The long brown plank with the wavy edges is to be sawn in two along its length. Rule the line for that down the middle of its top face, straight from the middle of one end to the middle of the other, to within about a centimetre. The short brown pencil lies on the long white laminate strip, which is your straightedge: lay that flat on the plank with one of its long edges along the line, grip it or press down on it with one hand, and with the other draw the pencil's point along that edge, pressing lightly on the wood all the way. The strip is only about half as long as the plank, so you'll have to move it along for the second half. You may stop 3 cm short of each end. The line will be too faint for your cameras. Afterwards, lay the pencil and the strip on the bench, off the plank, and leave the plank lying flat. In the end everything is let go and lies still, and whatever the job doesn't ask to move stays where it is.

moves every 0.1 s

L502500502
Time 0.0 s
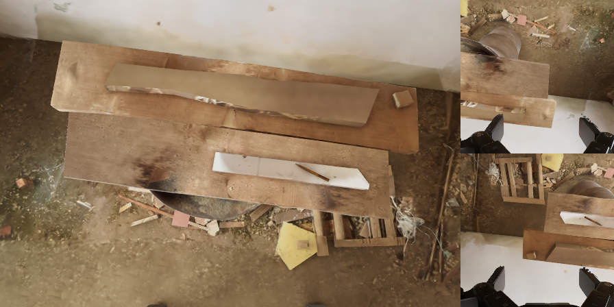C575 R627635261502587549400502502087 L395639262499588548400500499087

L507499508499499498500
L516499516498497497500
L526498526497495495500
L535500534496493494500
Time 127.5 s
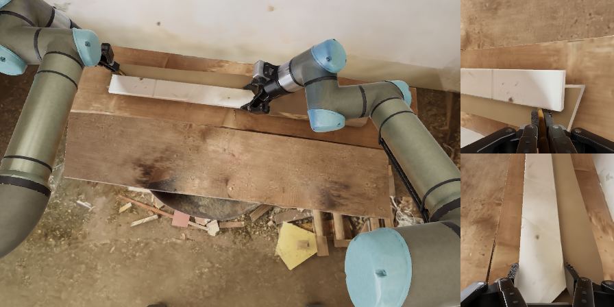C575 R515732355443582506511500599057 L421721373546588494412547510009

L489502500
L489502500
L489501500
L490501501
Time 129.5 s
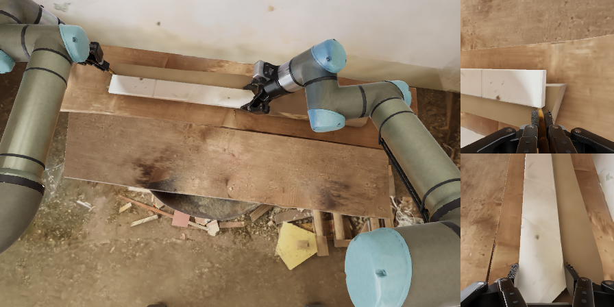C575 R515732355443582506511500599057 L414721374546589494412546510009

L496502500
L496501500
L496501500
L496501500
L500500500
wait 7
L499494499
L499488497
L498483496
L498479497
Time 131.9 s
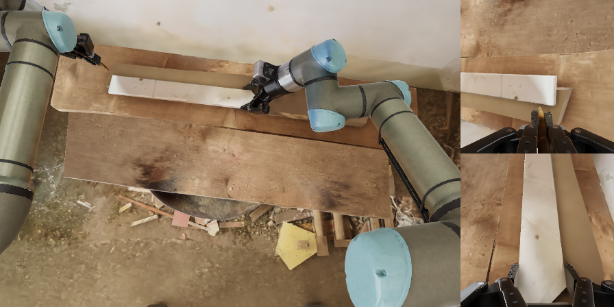C575 R515732355443582506511501599057 L413706371546589494412546509009

R500501500500500500516 L497486498
R500501500500500500516 L497491499
R500501500500500500516 L498496500
R500500500500500500511 L498496500
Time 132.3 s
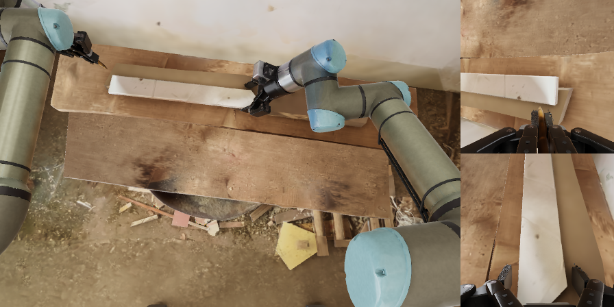C575 R515733355443582506511501599073 L413704370546589494412546509009

L498497500
L498498500
hold
hold
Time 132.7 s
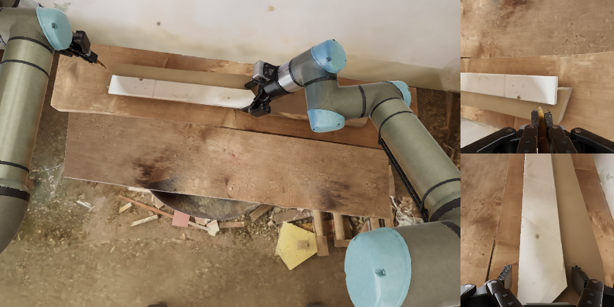C575 R515733355443582506511501599073 L412704370546589494412546509009

hold
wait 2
R503494500500500500515
R505489499500500500515
R508484499500500500514
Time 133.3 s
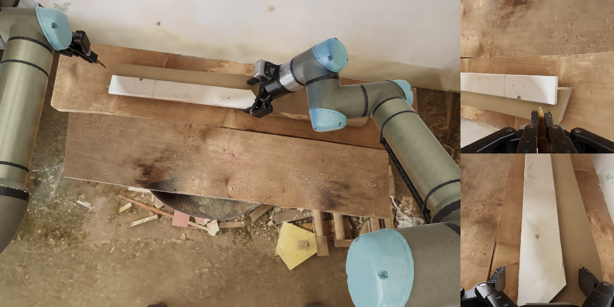C575 R516731355443582506511501599087 L412704370546589494412546509009

R508483499
R508483499
R507483499
R505489499
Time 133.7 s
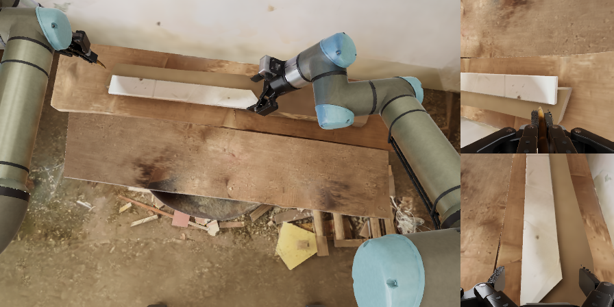C575 R518725355443582506511501599087 L412704370546589494412546509009

R507490499
R509490498
R513487497
R513488496
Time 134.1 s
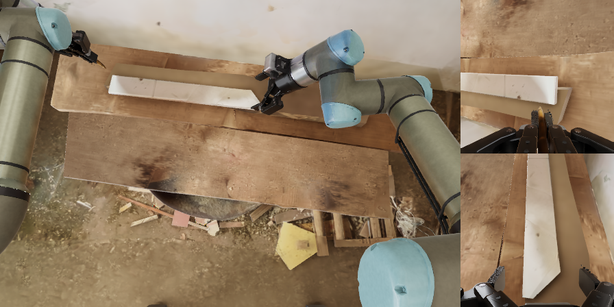C575 R522722354443582506511501599087 L412704370546589494412546509009

R513488496
R512487497
R510489498
R511490497
